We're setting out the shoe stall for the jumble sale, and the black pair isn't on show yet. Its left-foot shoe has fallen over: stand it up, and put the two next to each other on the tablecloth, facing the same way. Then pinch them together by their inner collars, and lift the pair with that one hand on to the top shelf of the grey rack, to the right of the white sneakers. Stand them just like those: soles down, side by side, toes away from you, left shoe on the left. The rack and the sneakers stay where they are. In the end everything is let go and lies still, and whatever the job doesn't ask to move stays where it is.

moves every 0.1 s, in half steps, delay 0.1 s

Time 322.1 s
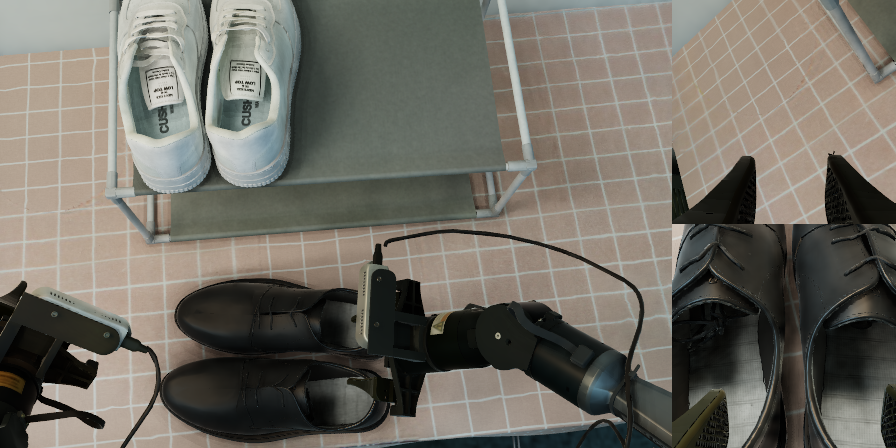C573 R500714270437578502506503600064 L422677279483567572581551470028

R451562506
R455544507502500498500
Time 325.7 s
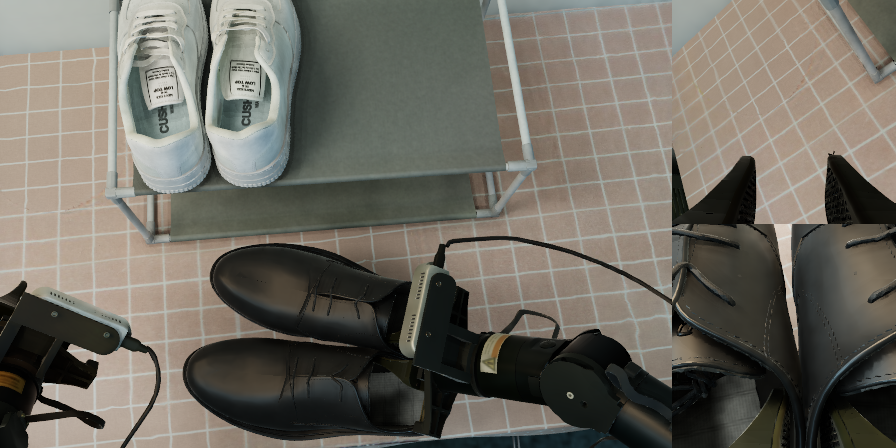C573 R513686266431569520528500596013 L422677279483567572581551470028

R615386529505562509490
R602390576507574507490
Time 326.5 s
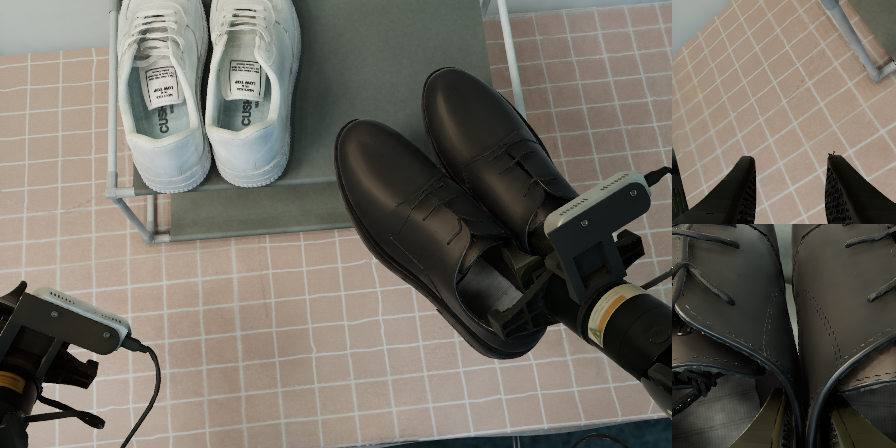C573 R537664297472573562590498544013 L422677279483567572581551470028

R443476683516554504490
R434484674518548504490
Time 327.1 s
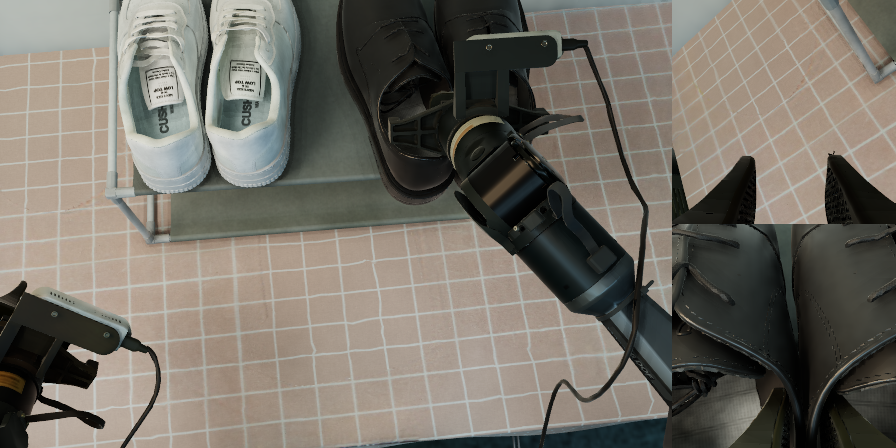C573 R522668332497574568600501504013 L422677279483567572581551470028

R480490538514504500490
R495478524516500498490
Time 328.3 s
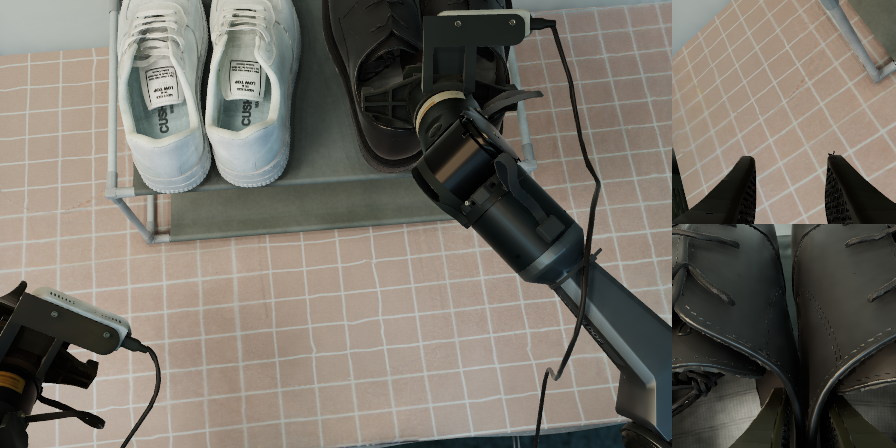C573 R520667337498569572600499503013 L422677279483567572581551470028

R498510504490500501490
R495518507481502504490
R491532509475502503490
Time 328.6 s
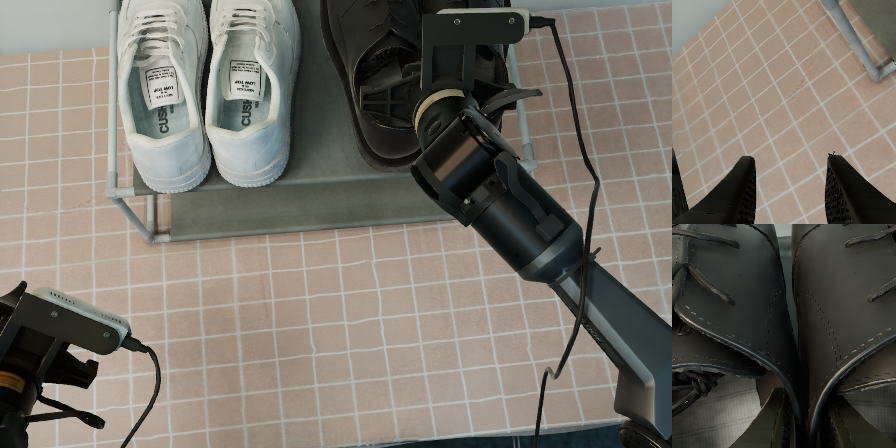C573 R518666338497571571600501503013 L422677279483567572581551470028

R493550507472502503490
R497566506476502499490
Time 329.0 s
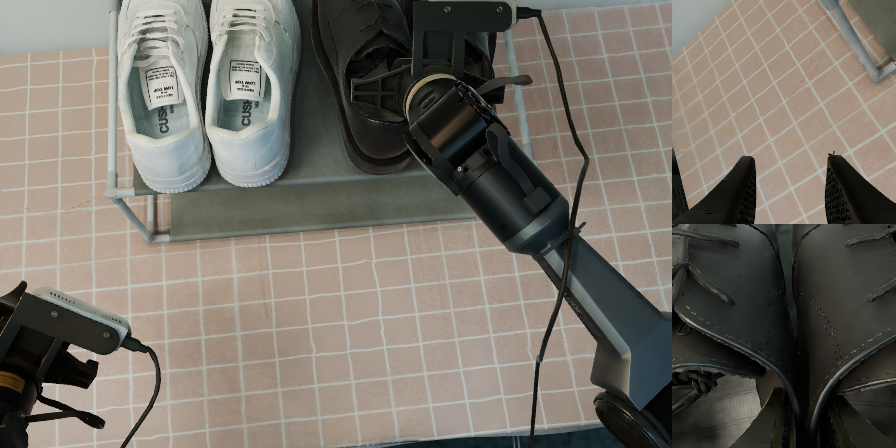C573 R517673339497578563600502502013 L422677279483567572581551470028

R504558496484502496490
R507566493483502492537
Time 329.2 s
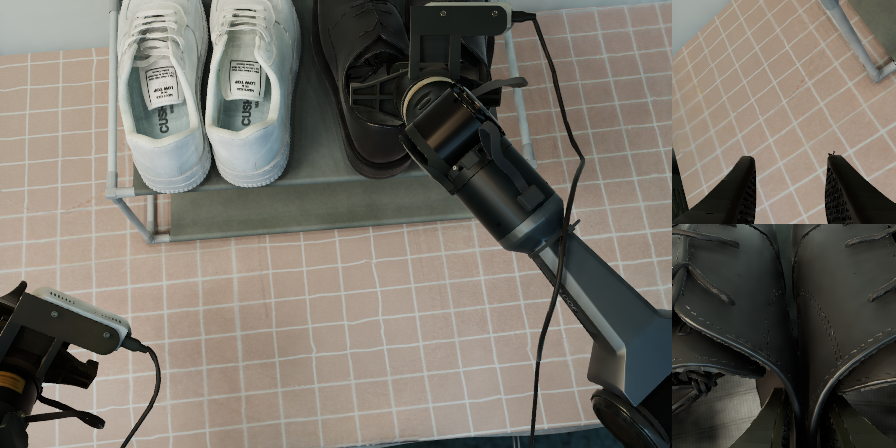C573 R517674339497578563600502502013 L422677279483567572581551470028

R507578491477504491537
R502540466483502494528
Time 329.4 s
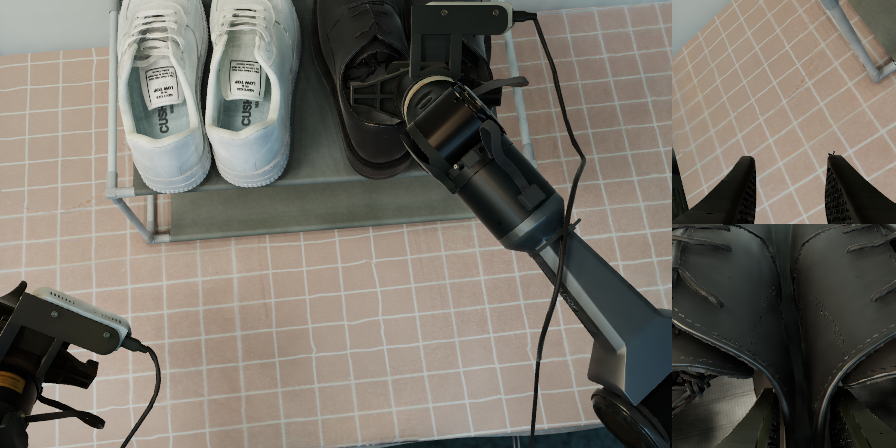C573 R517673340496577564600503502041 L422677279483567572581551470028

R497504437485498494509
R522476396490496497500
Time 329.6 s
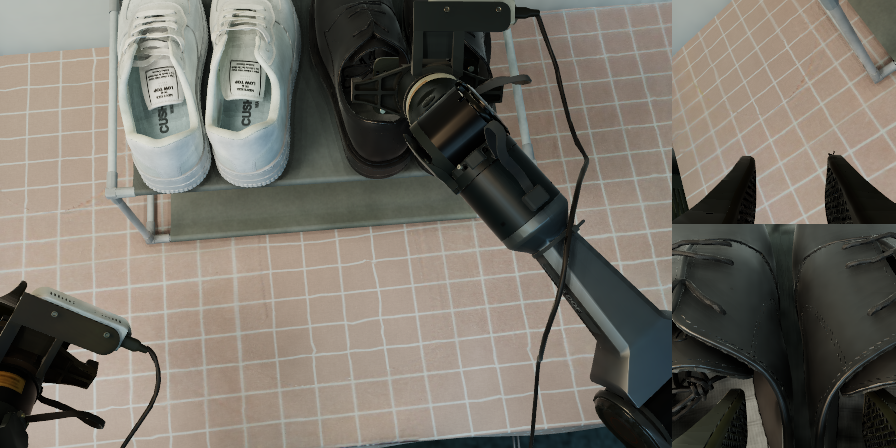C573 R516668338494575566600505504049 L422677279483567572581551470028

R546464362492496499500
R579488358490498499500
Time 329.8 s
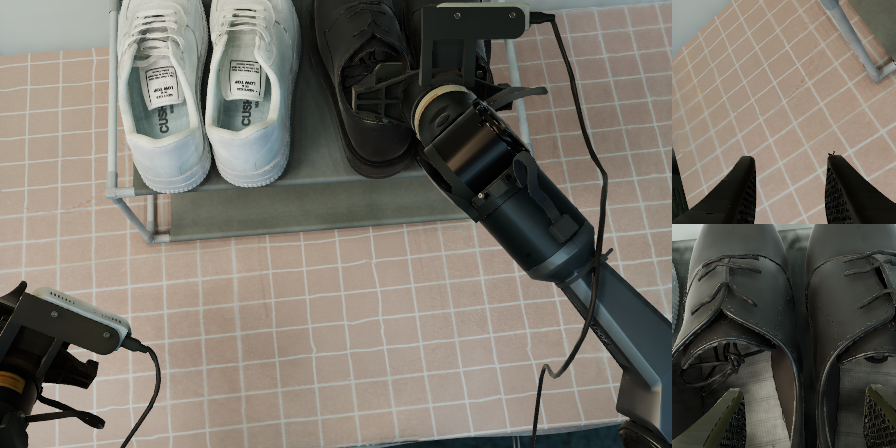C573 R518657328488570571599509508049 L422677279483567572581551470028

R593518370488500497500
R566556415481502490500
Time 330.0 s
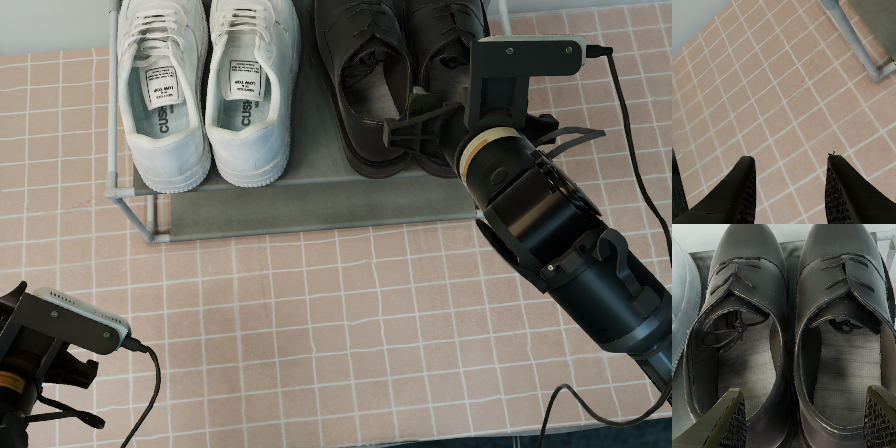C573 R528648316484565574599514510049 L422677279483567572581551470028

R531576457478504485500
R504588482474502483500
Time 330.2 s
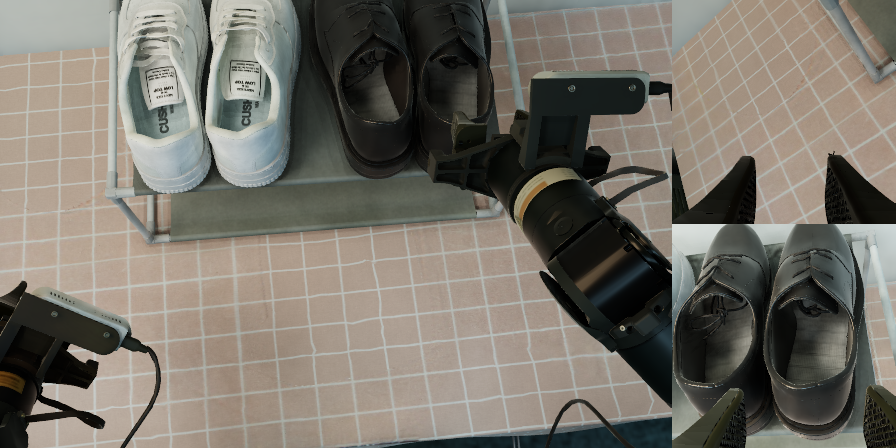C573 R530646313483564575598515509049 L422677279483567572581551470028

R497594490472502483500
R497592490472502483500
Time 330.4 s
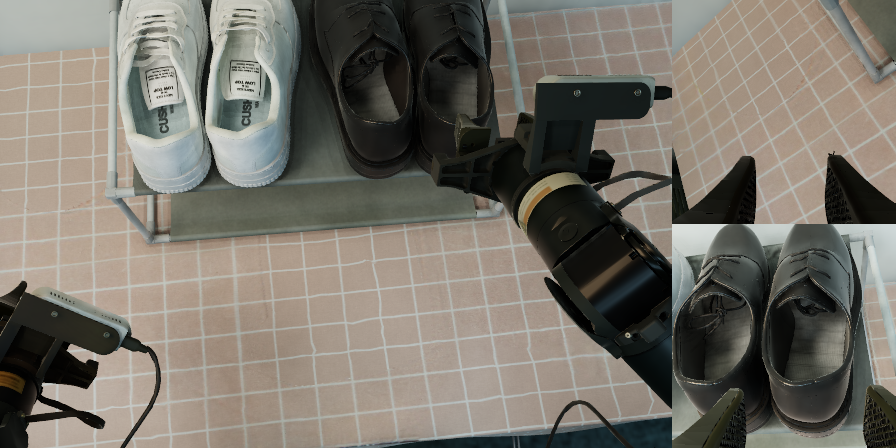C573 R530646313483564575599515509049 L422677279483567572581551470028

R497592490472502483500
R499580490476502485500
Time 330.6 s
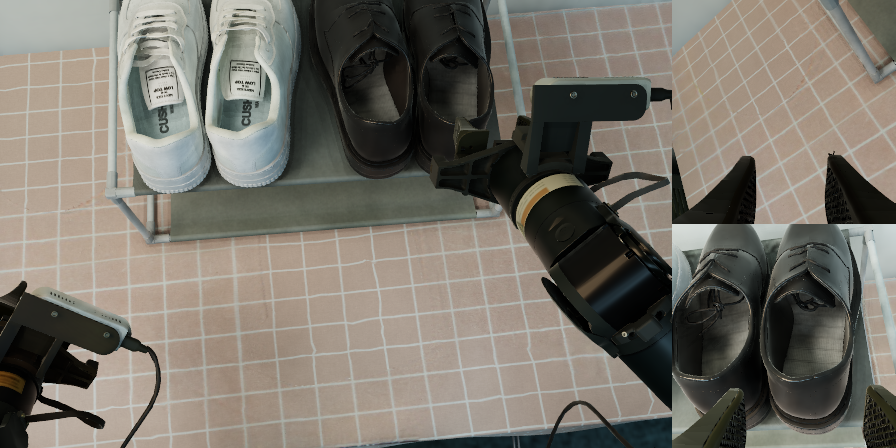C573 R530650313485567573599513509049 L422677279483567572581551470028

R501558492481502488500
R500530496491502493500
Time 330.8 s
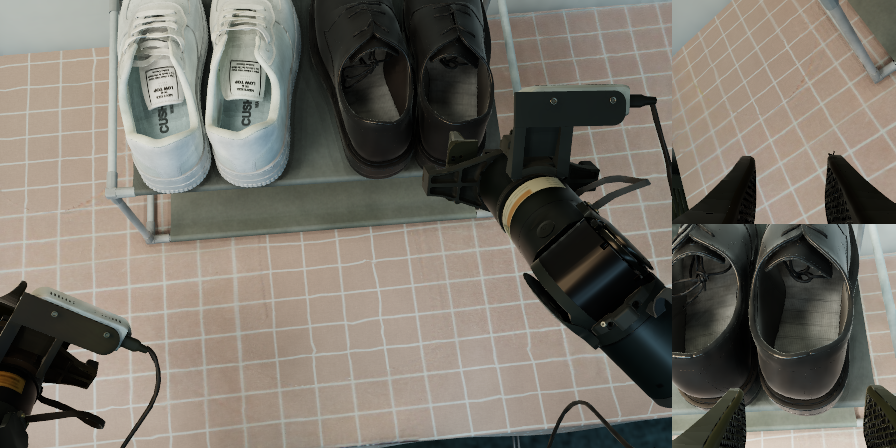C573 R530657312488572568599509507049 L422677279483567572581551470028

R502510498
hold
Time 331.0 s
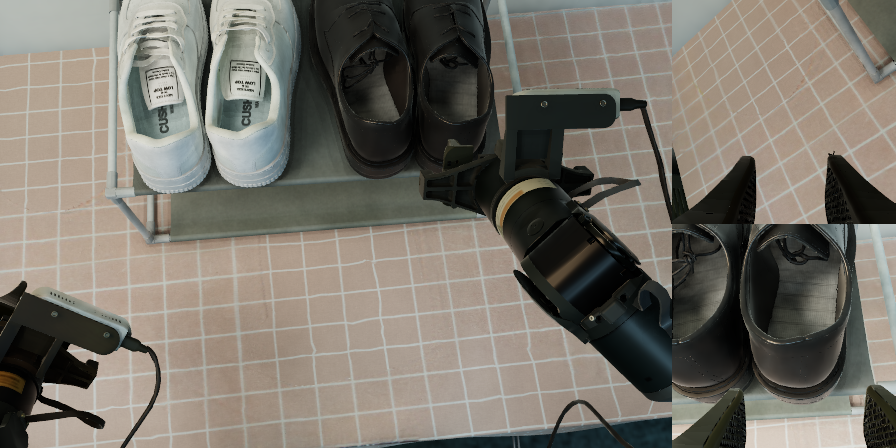C573 R530658312489573567599508507049 L422677279483567572581551470028

hold
hold
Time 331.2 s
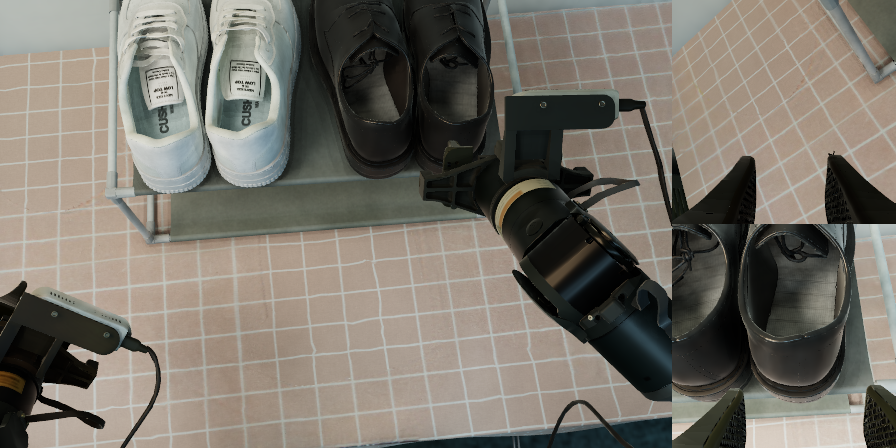C573 R530658312489573567599508507049 L422677279483567572581551470028

hold
hold
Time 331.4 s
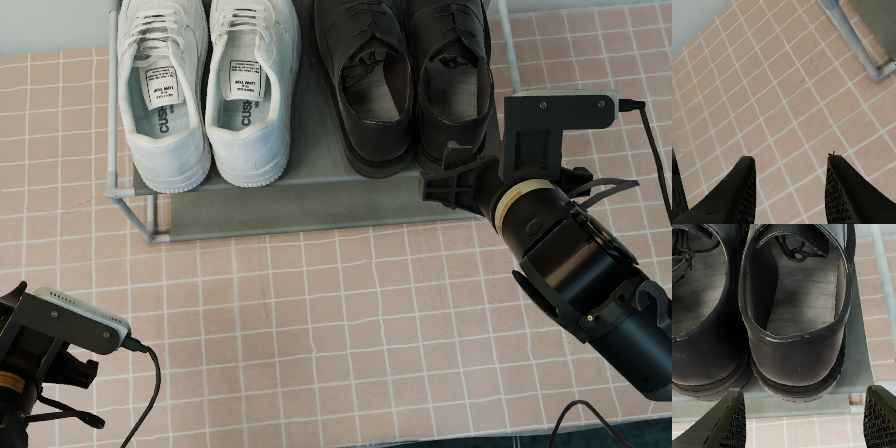C573 R530658312489573567599508507049 L422677279483567572581551470028

hold
hold
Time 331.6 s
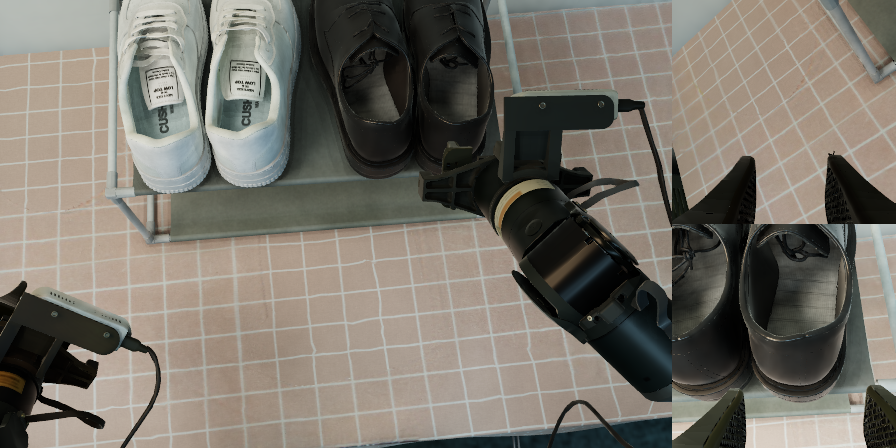C573 R530658312489573567599508507049 L422677279483567572581551470028

hold
hold
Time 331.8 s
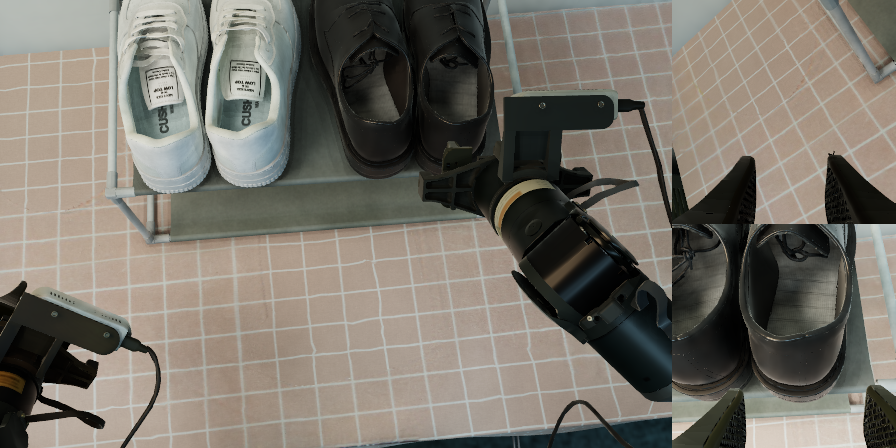C573 R530658312489573567599508507049 L422677279483567572581551470028

hold
hold
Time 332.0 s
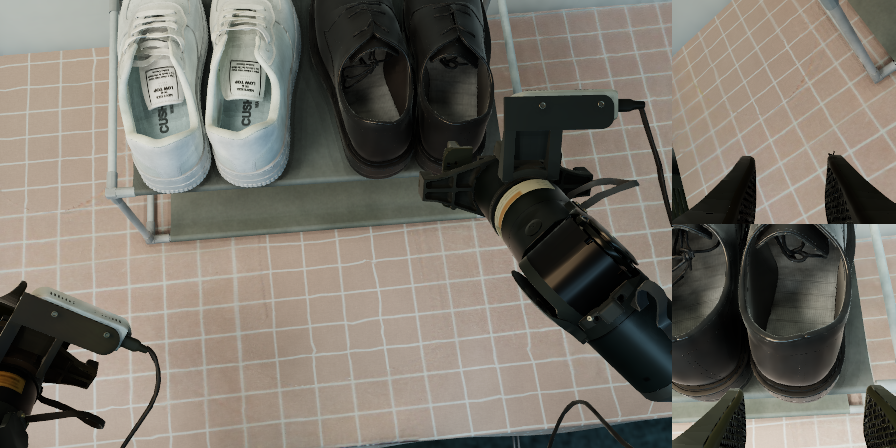C573 R530658312490573567599508507049 L422677279483567572581551470028

hold
hold
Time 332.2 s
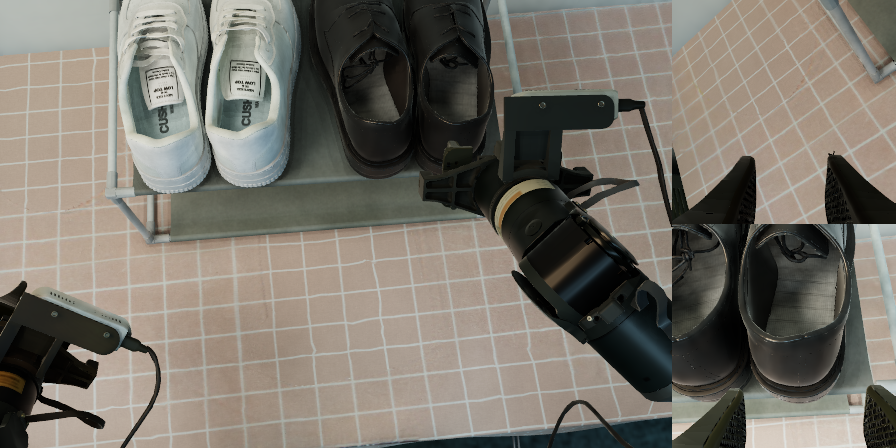C573 R530658312490573567599508507049 L422677279483567572581551470028

done
